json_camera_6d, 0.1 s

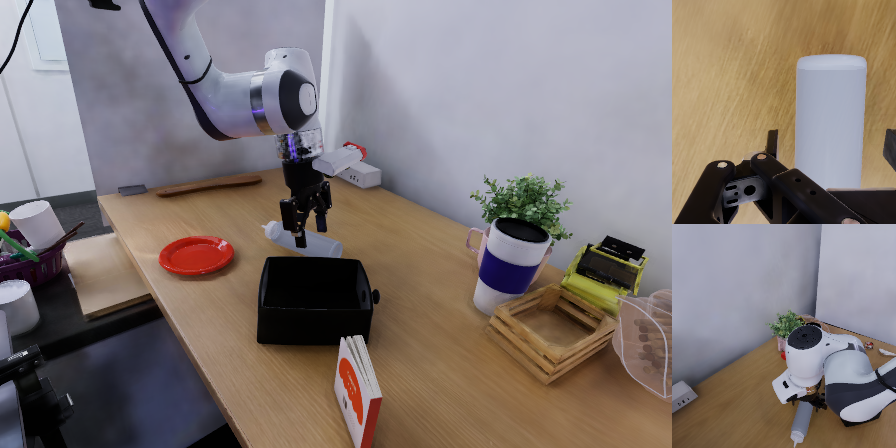R -48 28 722, 10 93 36, -47 36 -81, 78. Camera 399, 9 -89 -45
{"arm": {"position": [-0.048, 0.028, 0.722], "rotation": [0.878, 0.083, -0.472, -0.468, 0.362, -0.806], "gripper": 0.078}}

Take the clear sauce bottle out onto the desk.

{"arm": {"position": [-0.050, -0.034, 0.694], "rotation": [0.879, 0.097, -0.466, -0.467, 0.370, -0.803], "gripper": 0.078}}
